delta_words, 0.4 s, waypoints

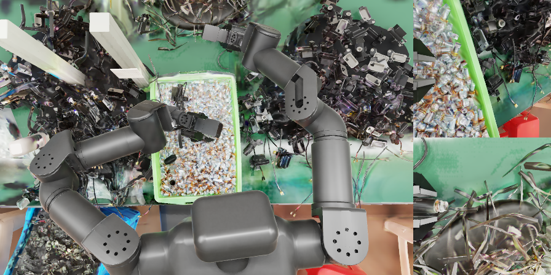R 65 1261 451, -29 87 40, 23 -35 91, 28. L 17 1192 98, 55 82 -16, -28 1 -96, 23. Camera 1321, 0 100 7, 100 0 0

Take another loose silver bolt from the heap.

R down 14 near 2 tipaway 0 close 28 L right 2 down 10 tipaway 0 close 2
